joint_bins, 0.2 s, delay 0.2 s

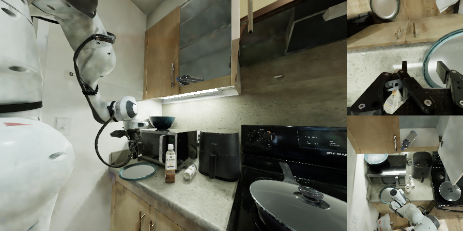R joints -2 -10 26 -145 -8 140 49, 434 162 150, 13 -12 -98, 32 94 -7, 54. Camera -29 -287 359, 90 44 6, 44 -90 1

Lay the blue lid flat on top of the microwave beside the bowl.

123 147 126 132 71 146 179 117
